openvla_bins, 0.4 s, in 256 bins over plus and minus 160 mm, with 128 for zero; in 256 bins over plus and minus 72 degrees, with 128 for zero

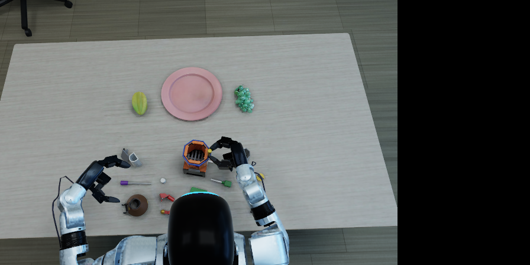R 40 68 987, -99 -15 4, 15 -91 39, 18, tips -51 70 118, -48 94 125, -62 41 42. L -224 146 886, 87 33 36, 18 -90 39, 89, tips 13 32 133, 15 136 130, 45 43 58. Camera 1082, -1 -38 -92

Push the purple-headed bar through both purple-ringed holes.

134 128 127 128 128 128 67 128 127 128 128 128 128 128 128 128 128 128 128 128 128 128 255 128 128 128 128 128 128 128 128 128
